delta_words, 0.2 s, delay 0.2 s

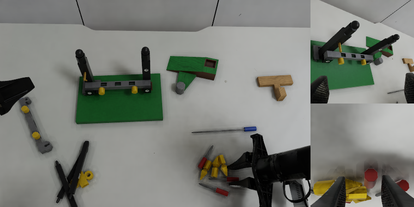R 186 681 166, -59 80 4, -5 1 -100, 32. L -250 449 265, 55 44 71, 73 -67 -16, 68. Camera 700, 0 89 47, 100 0 0

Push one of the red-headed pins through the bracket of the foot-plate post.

R right 3 down 3 near 2 tipright 1 close 1 L right 0 open 1
